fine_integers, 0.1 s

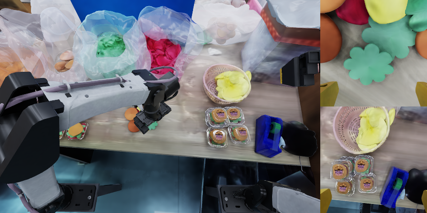R 274 -351 310, 44 0 -90, 3 -100 1, 94. L 266 22 37, 0 -2 -100, 69 -72 1, 82. Camera 53 -3 569, 46 0 -89, 1 -100 1
27378,-35077,30974,30540,507,7130,9400,26556,2176,3719,29004,11641,-50,8171

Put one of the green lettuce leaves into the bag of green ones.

27378,-35077,30979,30539,507,7133,9400,26057,3028,2022,29275,11751,-163,8236
